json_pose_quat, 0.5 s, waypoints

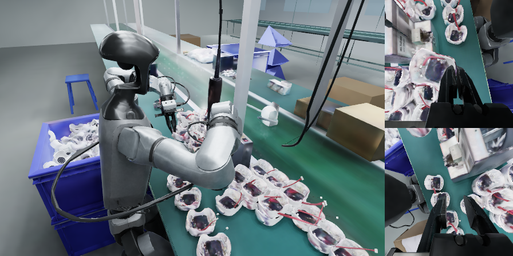R 216 -93 167, 3 49 -87, 92 -36 -17, 31. L 166 135 151, -1 -57 -82, -98 15 -9, 4. Camera -50 -572 583, 34 80 -50, 92 -39 0
{"right": {"position": [0.216, -0.093, 0.167], "rotation": [0.204, -0.811, -0.527, -0.150], "gripper": 0.031}, "left": {"position": [0.166, 0.135, 0.151], "rotation": [0.198, 0.610, -0.733, 0.227], "gripper": 0.004}}

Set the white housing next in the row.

{"right": {"position": [0.217, -0.093, 0.167], "rotation": [0.201, -0.811, -0.528, -0.151], "gripper": 0.032}, "left": {"position": [0.150, 0.016, 0.133], "rotation": [0.244, 0.508, -0.777, 0.279], "gripper": 0.000}}
